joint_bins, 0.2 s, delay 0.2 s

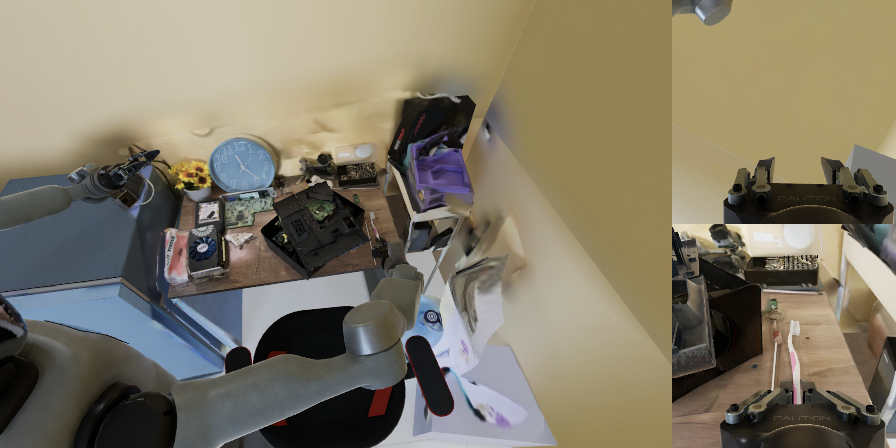R joints -147 -33 68 57 107 14 -27, 682 -466 21, 79 31 -53, 37 -93 0, 8. L joints 152 29 -107 -87 57 19 -74, 497 111 438, 8 -86 51, 99 -1 -17, 52. Camera 42 -468 952, 58 14 -80, 24 -97 0

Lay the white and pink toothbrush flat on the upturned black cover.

153 137 125 135 118 111 122 0 128 128 128 128 128 128 128 133
